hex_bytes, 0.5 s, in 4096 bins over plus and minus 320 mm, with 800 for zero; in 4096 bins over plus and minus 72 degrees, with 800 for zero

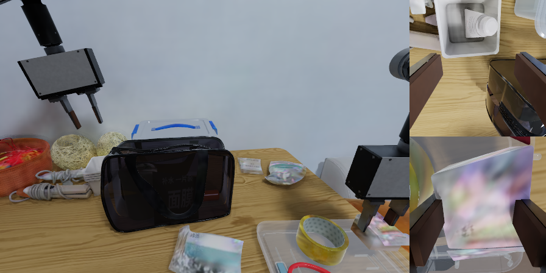R 340 307 286, 1 100 2, 100 -1 0, 40. L -304 165 486, 19 98 4, 95 -20 23, 49. Base. Camera 389, 0 39 92, 100 -1 0

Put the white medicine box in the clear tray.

7E380983E80181882A80F8008008008008008005B5800800800
